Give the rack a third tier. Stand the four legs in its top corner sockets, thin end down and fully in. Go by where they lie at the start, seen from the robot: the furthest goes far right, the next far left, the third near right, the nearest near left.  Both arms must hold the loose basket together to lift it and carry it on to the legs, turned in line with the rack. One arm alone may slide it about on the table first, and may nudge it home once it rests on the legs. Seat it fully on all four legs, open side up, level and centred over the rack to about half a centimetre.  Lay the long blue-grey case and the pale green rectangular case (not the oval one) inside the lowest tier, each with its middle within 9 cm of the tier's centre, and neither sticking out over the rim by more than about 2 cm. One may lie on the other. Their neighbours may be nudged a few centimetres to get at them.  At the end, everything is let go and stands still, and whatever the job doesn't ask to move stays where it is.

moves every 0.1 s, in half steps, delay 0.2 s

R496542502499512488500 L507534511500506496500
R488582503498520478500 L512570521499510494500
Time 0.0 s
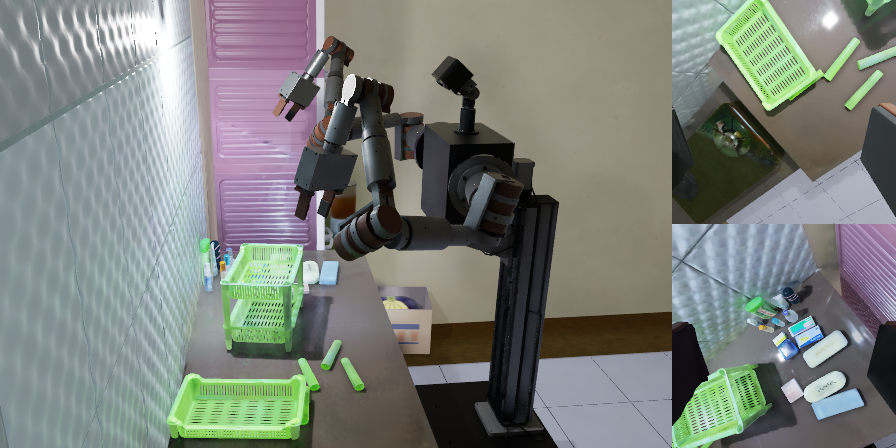C520 R454605797443582496545535582072e495607753 L486621584470595496558522579072e522609538

R484610502499524472500e506568481 L519600530497516490492e519538474
R483622504497528470500e508572481 L523614535499518488492e521542472
R486626501495526469500 L525622531497518488493
R486626503495526469500 L524626537497520486495
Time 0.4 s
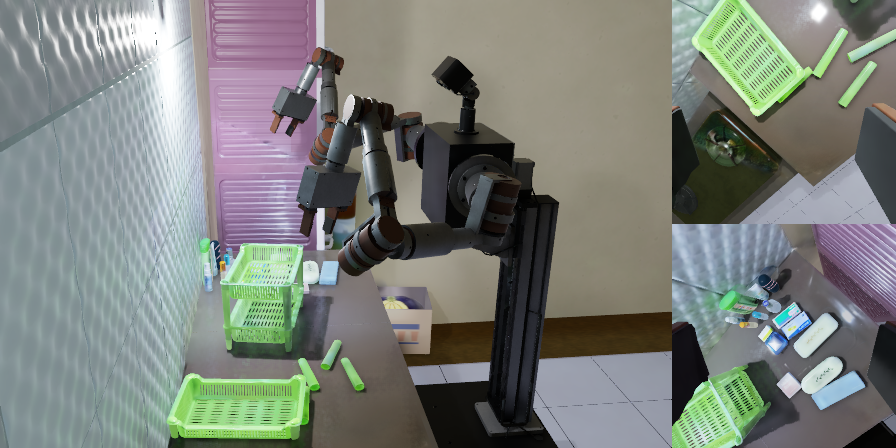C520 R452623798457590502563529572072e495617751 L489636591474596498567520572066e523615536

R486626503495524473500 L526628537497520486493
R488626503495524475500 L526628537497520488495
R490626503494522477500 L526628537497520486494
R490626503494520479500 L526628539497520486495
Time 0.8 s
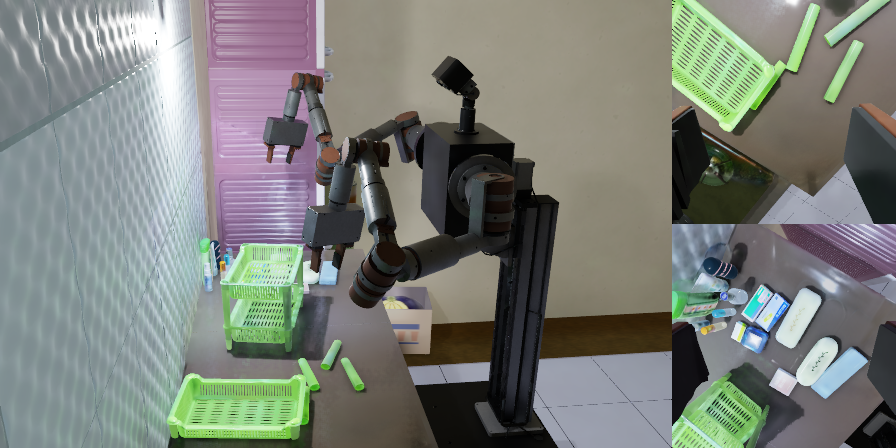C520 R450649799477597504582517554072e496632751 L494662599482598500579514560057e524628534

R492626503494520481500e506580523 L526628537497518488493
R492626501492520483500e505582529 L528628537497518486494
R493628505493520485500 L528626537497520486493e505584529
R494628503491518487500 L528626539497520488495e507586533
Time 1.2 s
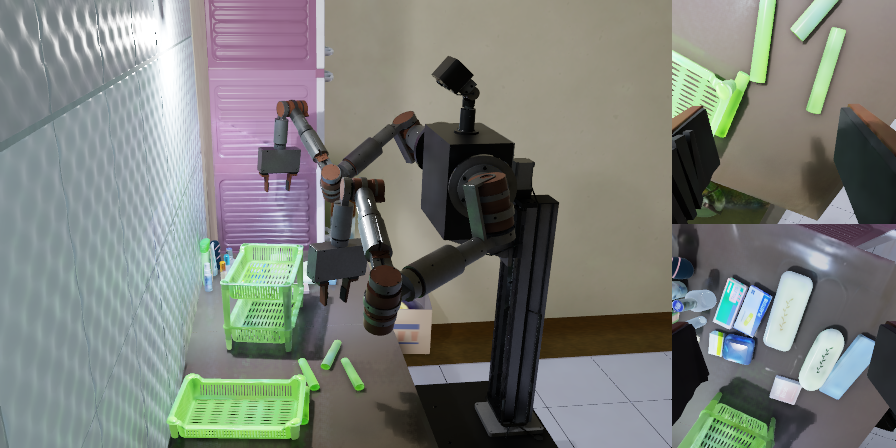C520 R448678799494600501593505537072e498649754 L500692608493600500589507545047e524644538

R496628502491516491500e517580534 L526618537497518488495
R496626502491516493500e520586540 L525608531497516488500
R497624506493516493500 L520586524499512490500
R498618502490514495500 L516570518499510492500
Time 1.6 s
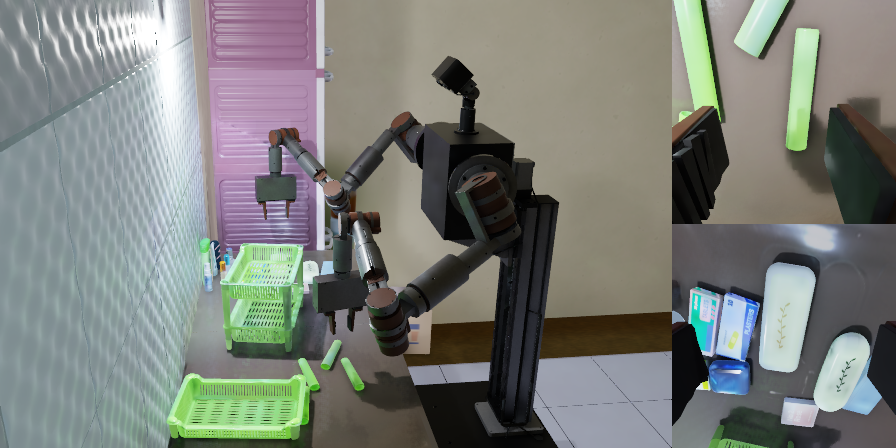C520 R447704799501600495597501522072e500664759 L505716617501600499595499531040e525657544

R500600500492510497500e523562535 L507538509498506496500
R500584500494510497500e524564539 L502512500e507520507
R500550504 Le508516503
R500514498
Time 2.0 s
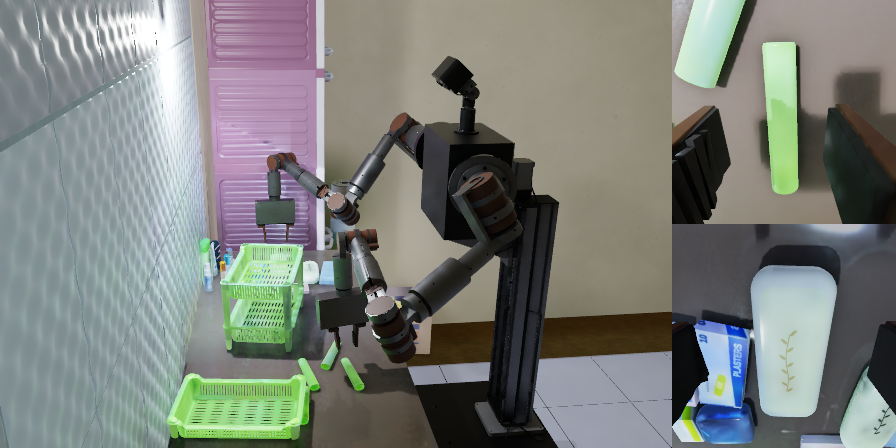C520 R446725800502599489599499512072e504674765 L507724619504600498597496525040e525663547

R498502496
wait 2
R498532498492498501500
R500564498484500500500
R506566501488500499500e516542540
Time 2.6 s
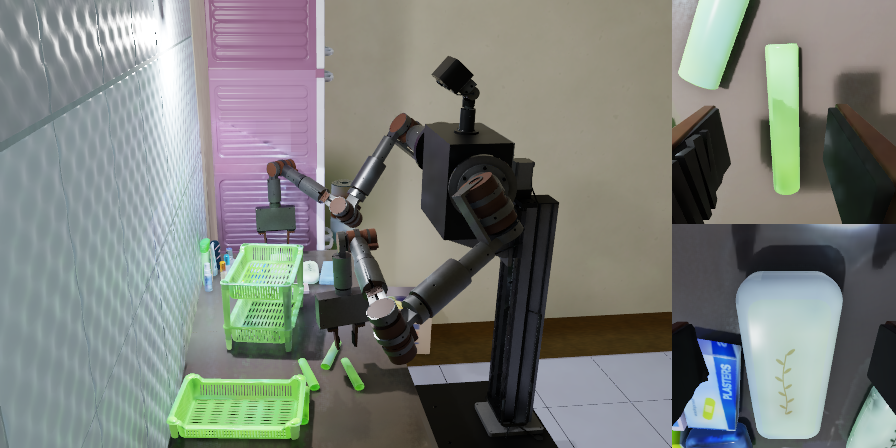C520 R446729800502599488599499512072e505678767 L507725619505600498597496525040e526664548

R504552498494500499500e520546542
R500500500500500500500
R500500500500500500500
R495496491
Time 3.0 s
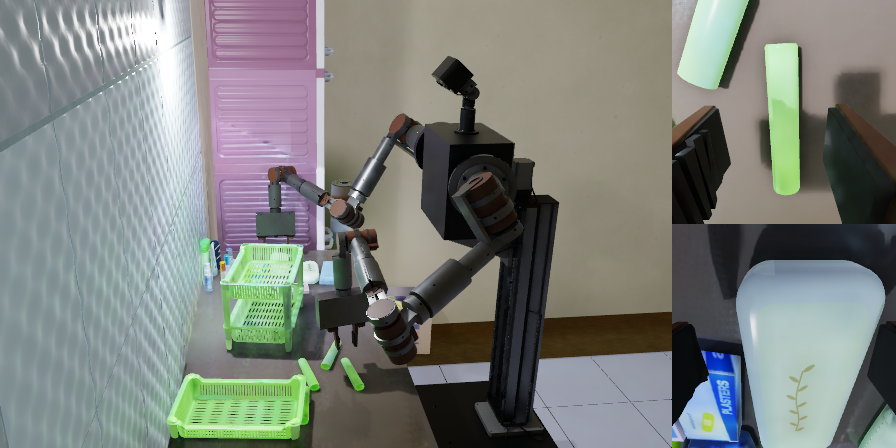C520 R445733799501598482600500509072e506680770 L507725619505600498597496525040e526664548

R497490494
hold
hold
hold
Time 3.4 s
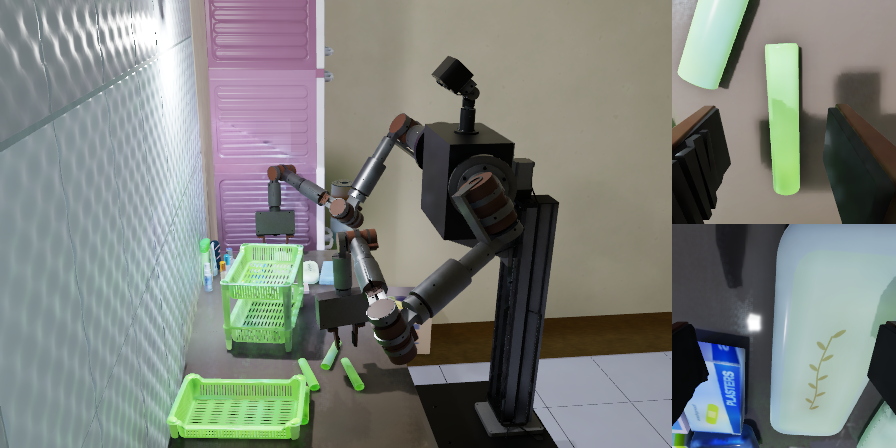C520 R445732799501598482600501510072e505679769 L507725619505600498597496525040e526664548

R511492513500504500500
R521482526500508498500
R527484533502510498500e509530533
R527488535502510498500e514540542
R517498526502506498500
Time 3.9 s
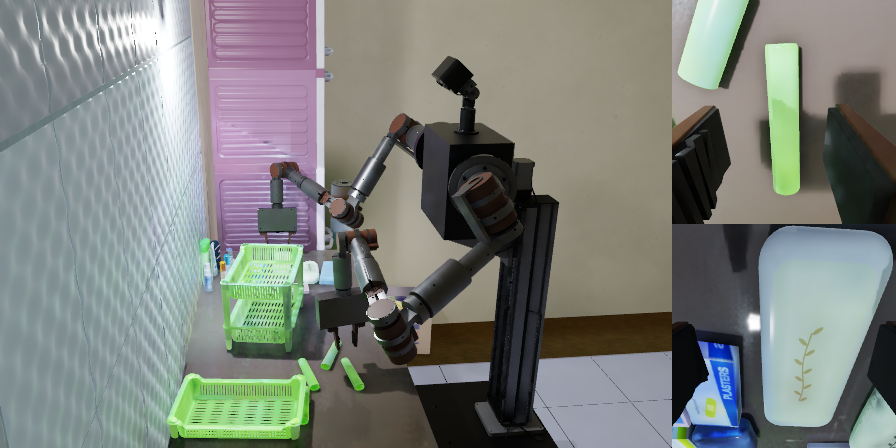C520 R448729801501598481600500506072e505680770 L507725619505600498597496525040e526664548

R503500506
hold
hold
hold
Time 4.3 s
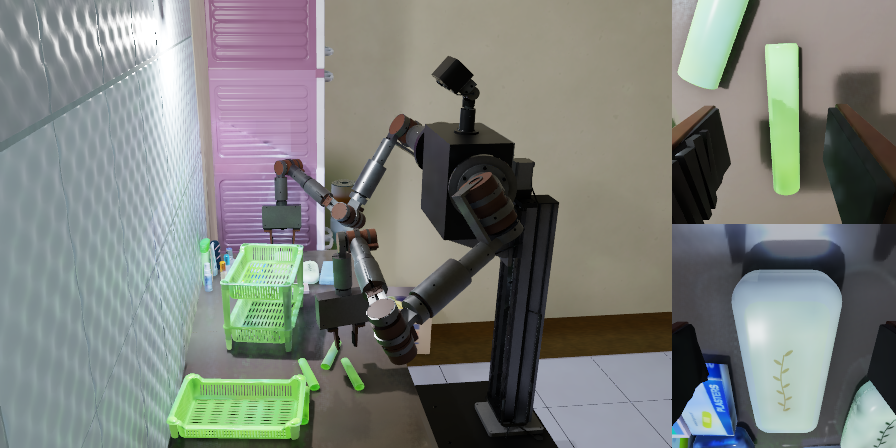C520 R451728806502598482600499502072e508685775 L507725619505600498597496525040e526664548

R502518498
R502536496500502500500
R502536496e522530518
R500528498e521532528
R502528504
R502526502
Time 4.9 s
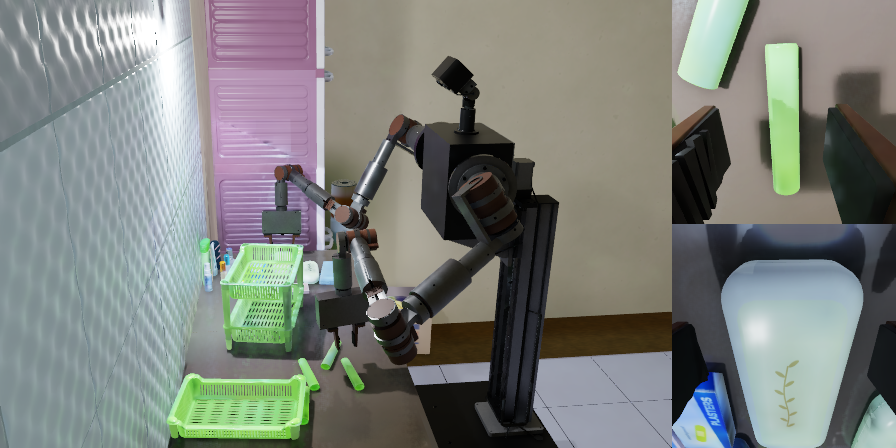C520 R451734804501598482600499501072e510688776 L507725619505600498597496525040e526664548

R502524500
R502524498e516522520
R502514498498500500460e512518519
R502506504500500500460
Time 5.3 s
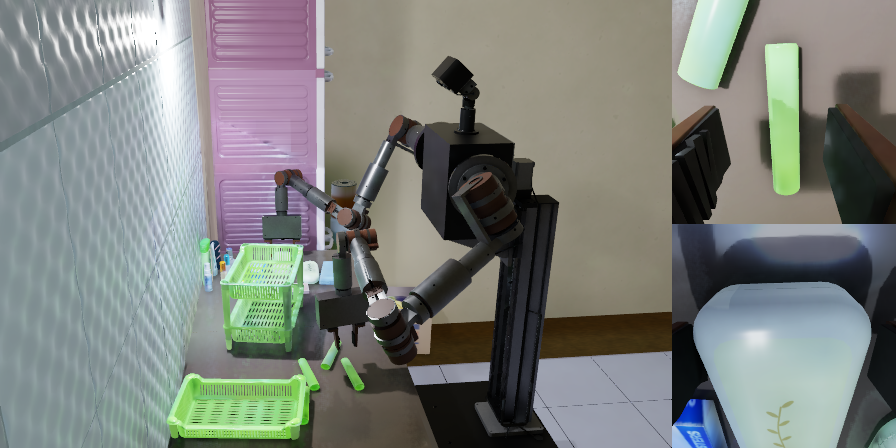C520 R451739804501598482600500501072e512691778 L507725619505600498597496525040e526664548

R500500502500500500460
R500500500500500500460
R500500500500500500460
hold
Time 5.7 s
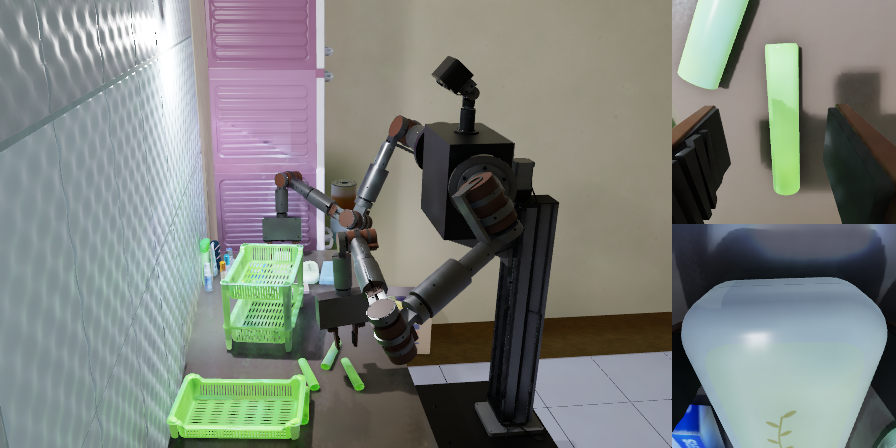C520 R451740804501598481600500501070e513692780 L507725619505600498597496525040e526664548

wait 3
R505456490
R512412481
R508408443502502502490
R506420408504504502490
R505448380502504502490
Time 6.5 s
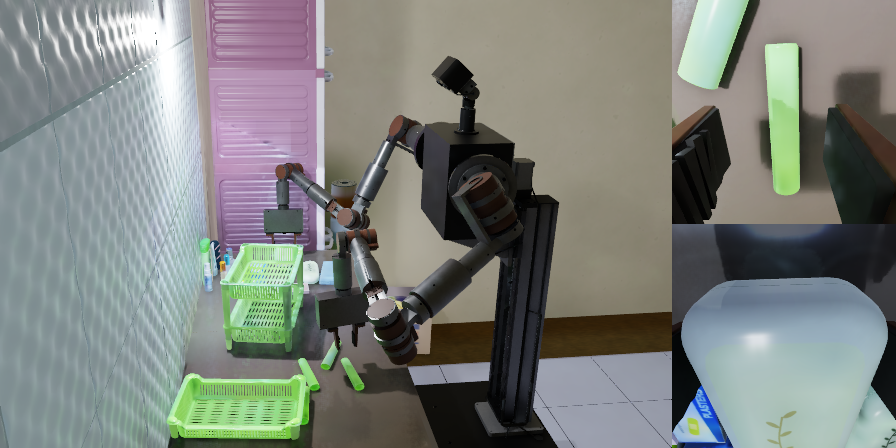C520 R453727800501599483600499500070e512689775 L507725619505600498597496525040e526664548

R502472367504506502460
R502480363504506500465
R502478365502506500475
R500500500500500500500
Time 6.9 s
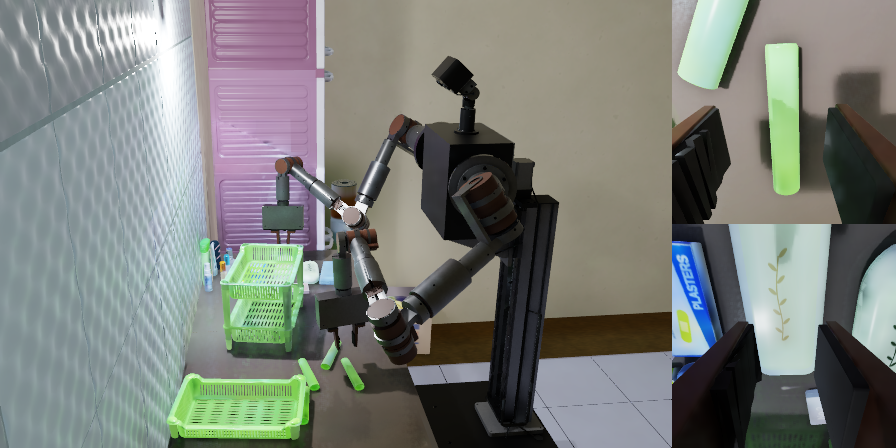C520 R454719774499599486600500494002e516684761 L507725619505600498597496525040e526664548

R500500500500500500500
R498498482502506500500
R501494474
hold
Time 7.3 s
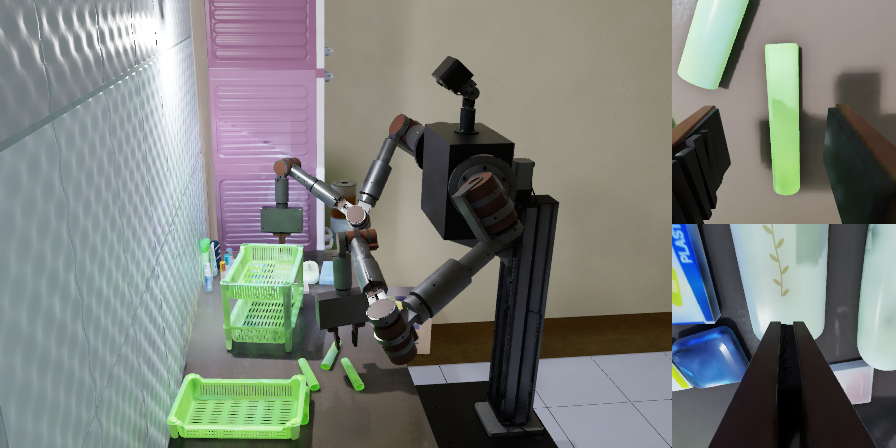C520 R454718768499599486600500493000e519681756 L507725619505600498597496525040e526664548

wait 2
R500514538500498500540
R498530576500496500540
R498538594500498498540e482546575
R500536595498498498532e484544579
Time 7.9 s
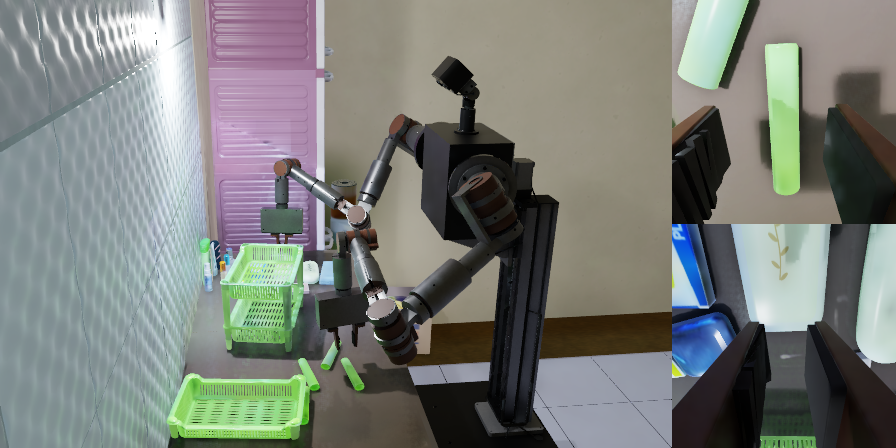C520 R454720771499599485600500495028e519682757 L507725619505600498597496525040e526664548

R500536593500496500520
R499534584500496500505
R501518548
R500504516
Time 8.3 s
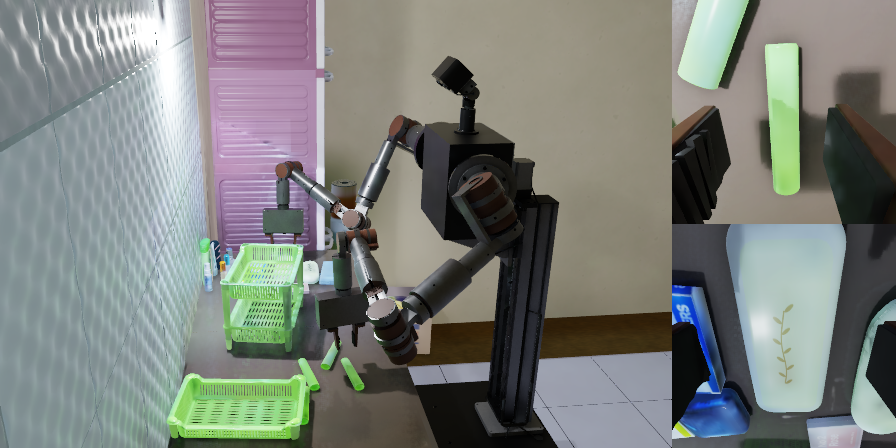C520 R453727790500599484600500498071e515689771 L507725619505600498597496525040e526664548

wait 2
R500502498
R500504498
R500504498
R500504498
R500504498
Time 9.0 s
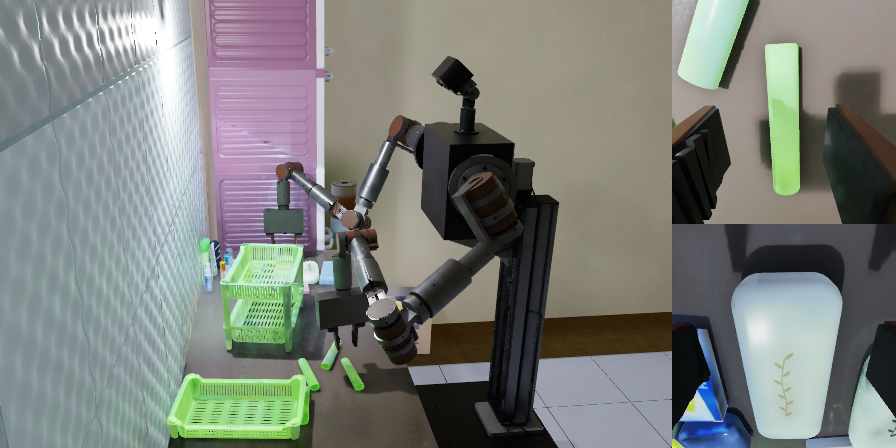C520 R453729795500599485600499498071e515691775 L507725619505600498597496525040e526664548

R500506498
R500506498
R500504496
R500504498e505508513
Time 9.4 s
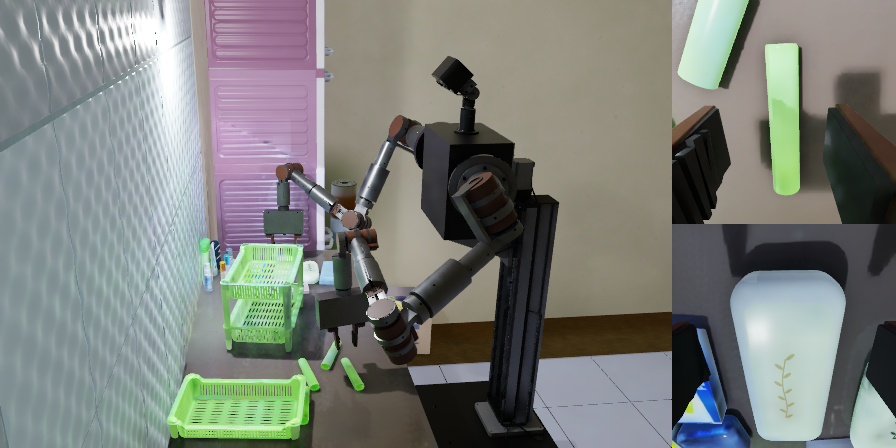C520 R453730794500599485600499498071e515692775 L507725619505600498597496525040e526664548

R500506498e505510515
R500506500
R500504498
R500506498
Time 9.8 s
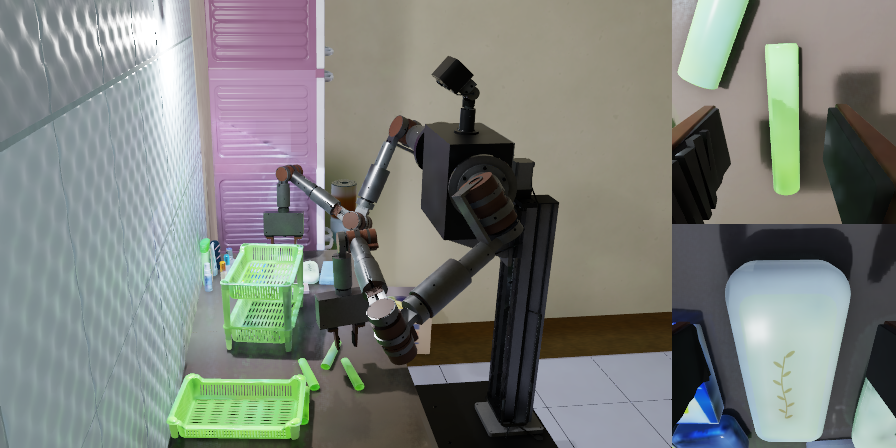C520 R453731793500599484600499498071e516692775 L507725619505600498597496525040e526664548

R500506498
R500504498
R500504498
R500504498
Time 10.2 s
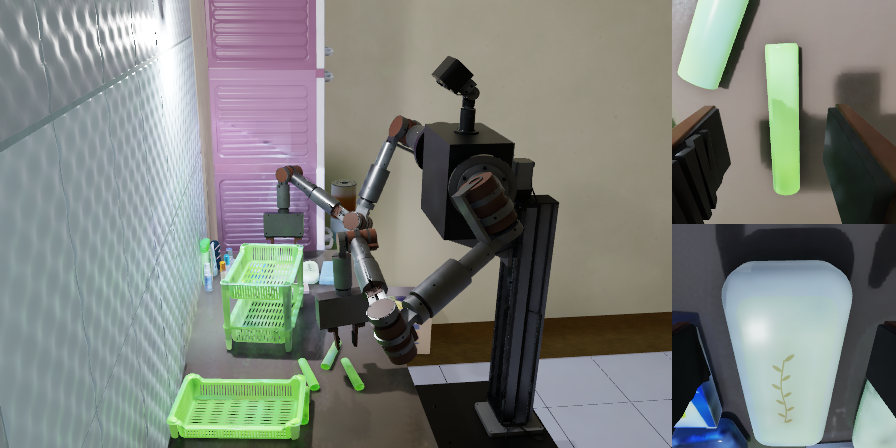C520 R453732793500599485600499498071e517693775 L507725619505600498597496525040e526664548

R502504498e503508512
R502504500e505508515
R500506502
R500506500
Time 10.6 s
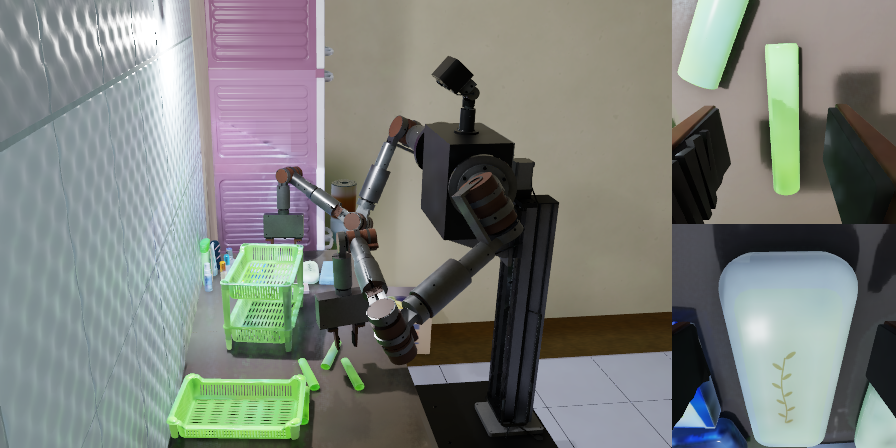C520 R453732792500599484600500498071e517694776 L507725619505600498597496525040e526664548

R500506500
R500506500
R500506500
R500504500
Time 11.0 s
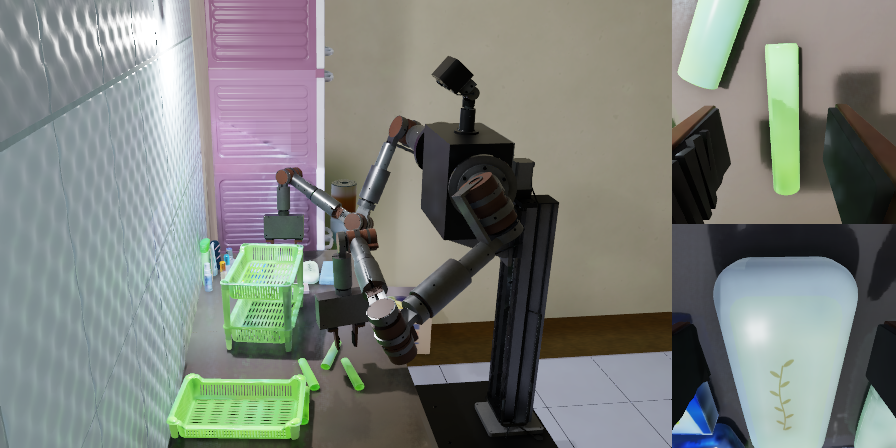C520 R454733792500599484600499499071e518694777 L507725619505600498597496525040e526664548

R500504500
R500506500
Re503508512
R500504500e503508514
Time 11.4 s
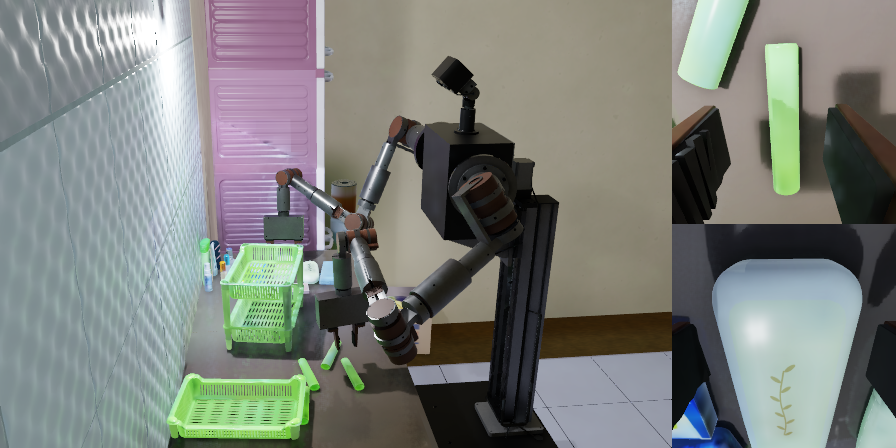C520 R453734792500599485600499499071e518695777 L507725619505600498597496525040e526664548

R500504502
R500504500
R500500500
R500500500
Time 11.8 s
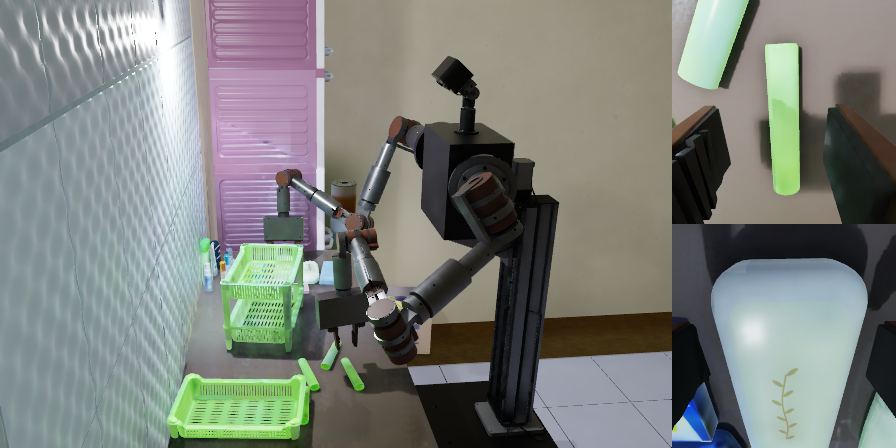C520 R453735792500599484600499498071e518695778 L507725619505600498597496525040e526664548

hold
hold
R500500500500500500460
R500500500500500500460
R500500500500500500460
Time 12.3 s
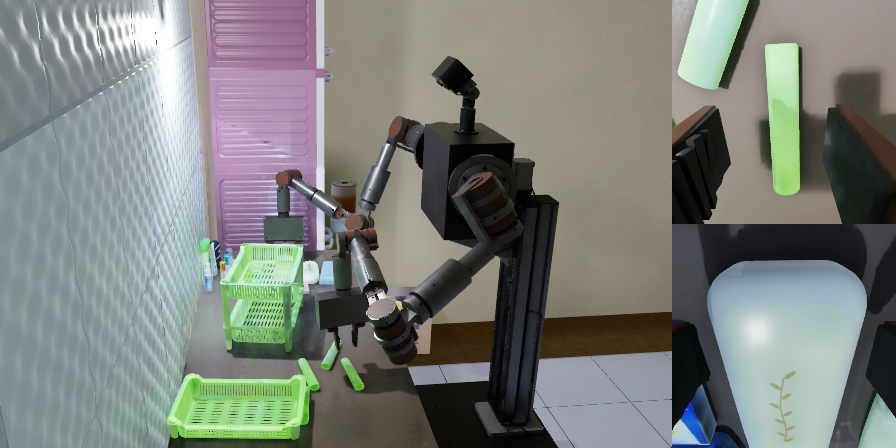C520 R453735792501599484600499498069e518696778 L507725619505600498597496525040e526664548

R500500500500500500460
R500500500500500500460
hold
hold
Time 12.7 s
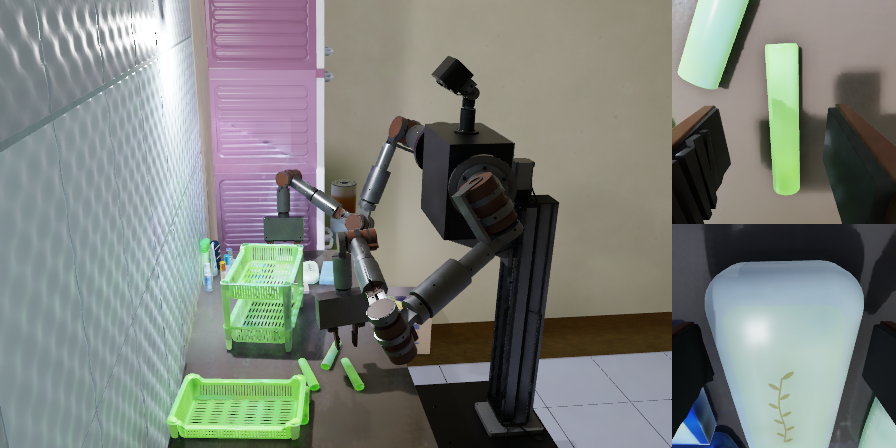C520 R453735792501599484600499498068e518696778 L507725619505600498597496525040e526664548

hold
hold
R500500500500500500514
R500500500500500500505
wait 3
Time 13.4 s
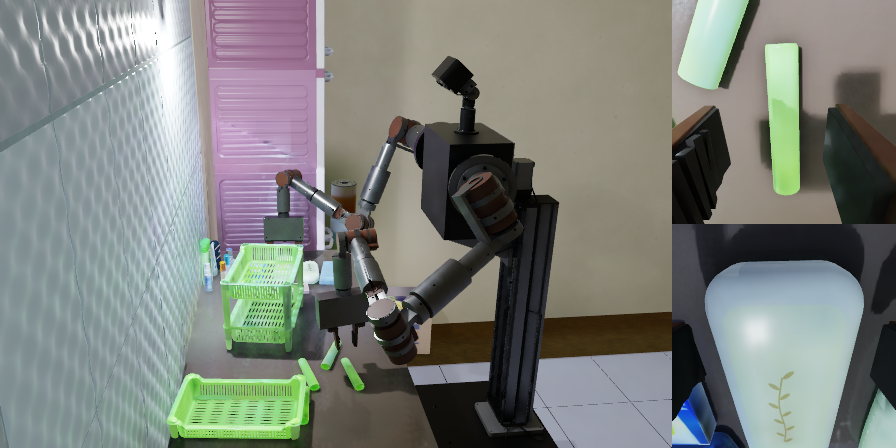C520 R453735792501599484600499498074e518696778 L507725619505600498597496525040e526664548

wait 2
R498510500
R498520500
R500520500
R502520500
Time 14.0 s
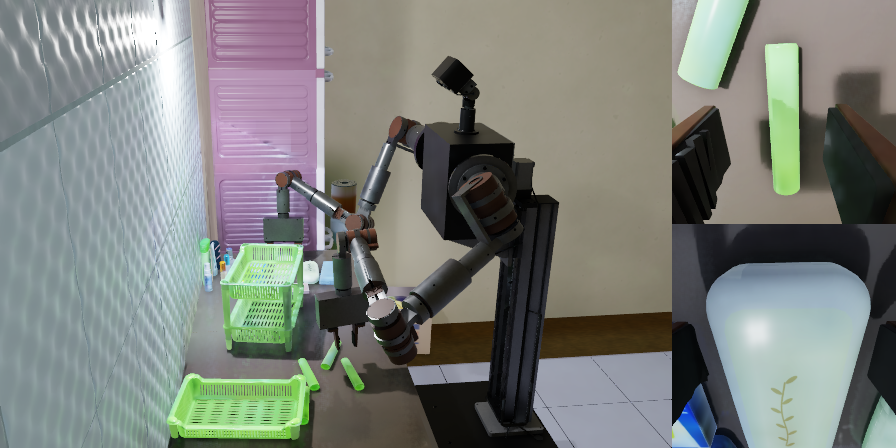C520 R453736792500599485600499499073e519696779 L507725619505600498597496525040e526664548

R502516500
R500512500
R500508500500500500460
R500502500500500500460e503506510
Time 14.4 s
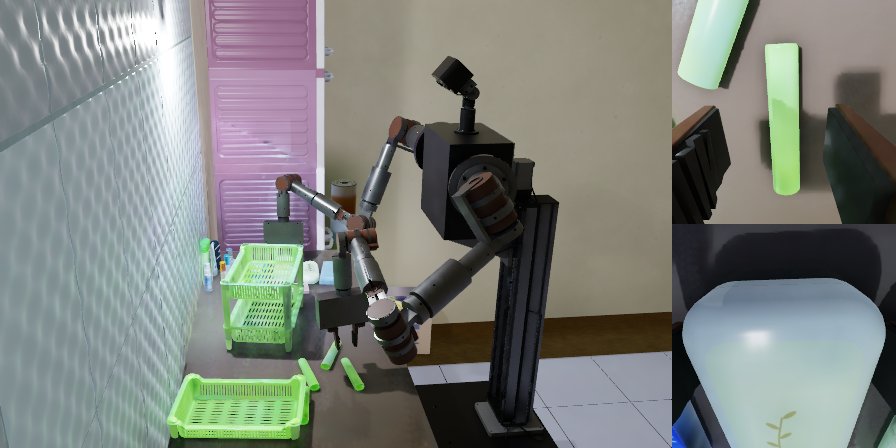C520 R453740793500599485600500498073e520697779 L507725619505600498597496525040e526664548

R500500500500500500460e503506510
R502502500500500500460
R500500500500500500460
R500500500
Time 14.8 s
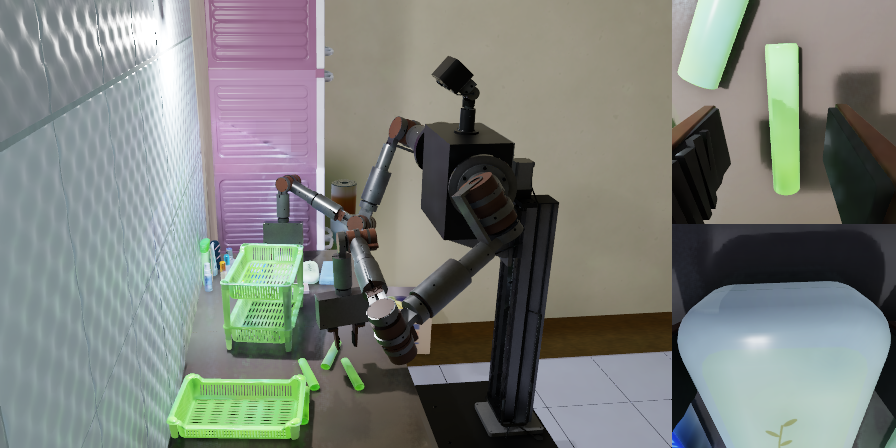C520 R453740793500599485600500498070e520697780 L507725619505600498597496525040e526664548

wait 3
R500468500500500502490
R498434500500500504490
R494418481501502506490
R494416465501502506490
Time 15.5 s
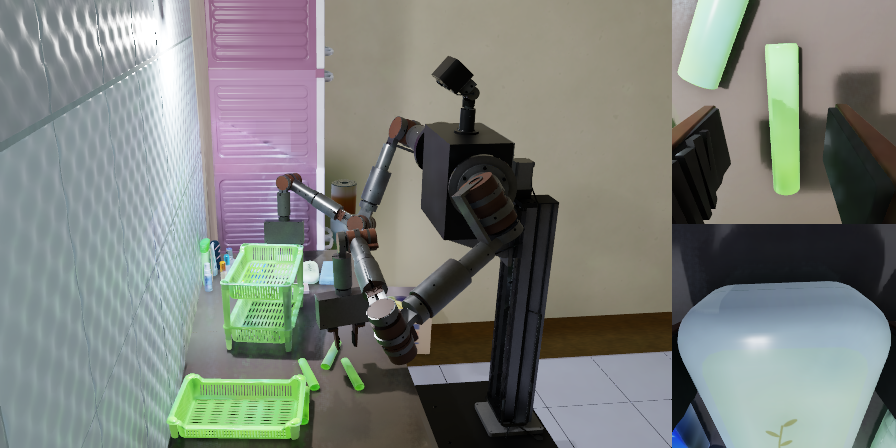C520 R454735792500599484600500498070e519696779 L507725619505600498597496525040e526664548

R492438425502502504490
R491460391502506502490
R501472375500504498490
R507474376500504496490
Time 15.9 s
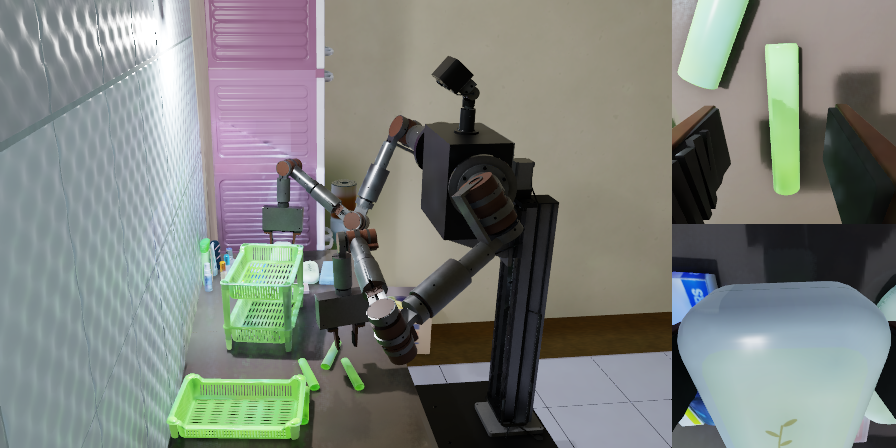C520 R452722779496599486600503494070e517691771 L507725619505600498597496525040e526664548

R507478392500504496490
R508482408501504494490
R505490450e501492490
R501494486e497504508
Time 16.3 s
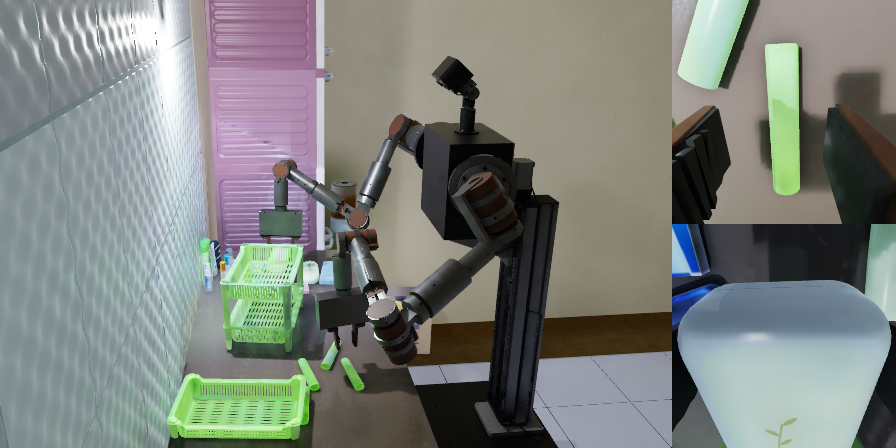C520 R454718757500599487600499490070e520685759 L507725619505600498597496525040e526664548

R500500504
hold
hold
hold
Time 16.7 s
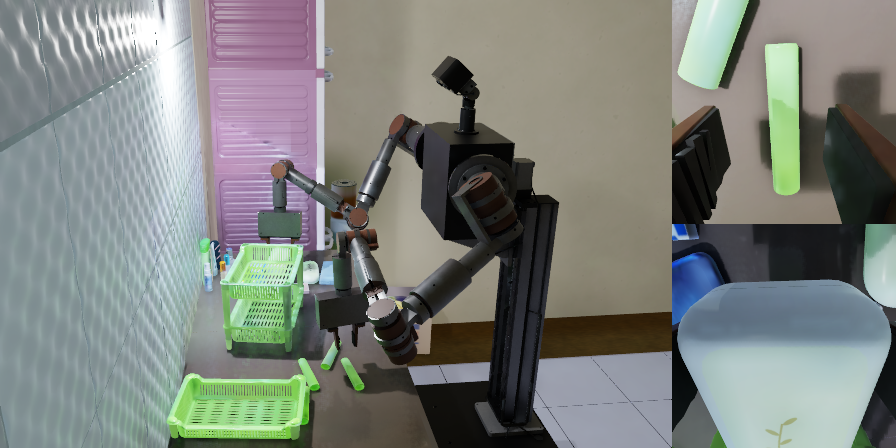C520 R454717754500599487600499491070e520683758 L507725619505600498597496525040e526664548

R496502461
R494504423502500502490
R494506399e508484477
R493508393e499484486
R492510407
R495510417
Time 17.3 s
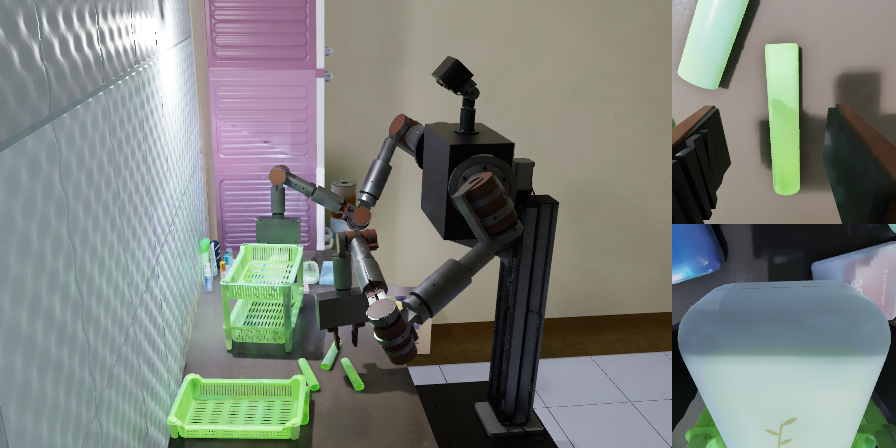C520 R453718738499599488599499490070e522680753 L507725619505600498597496525040e526664548

R496510427
R497512433e485490505
R498506464500498500514e484500514
R499502494
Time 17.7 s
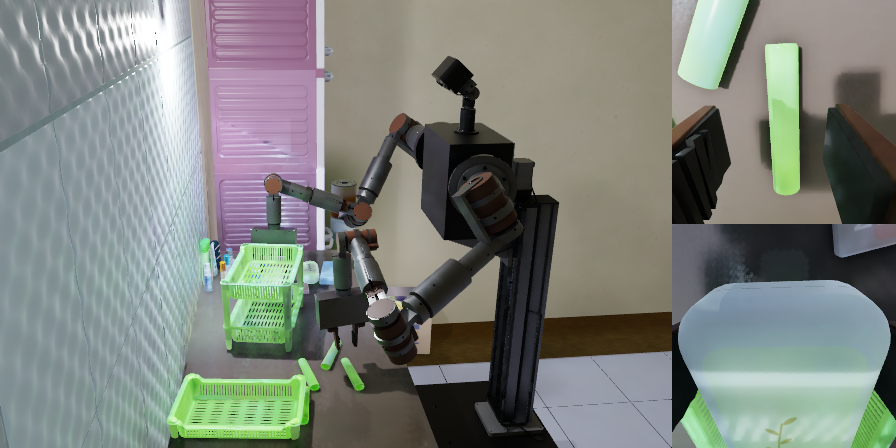C520 R451721721500599488600499490070e521676749 L507725619505600498597496525040e526664548

hold
hold
hold
hold
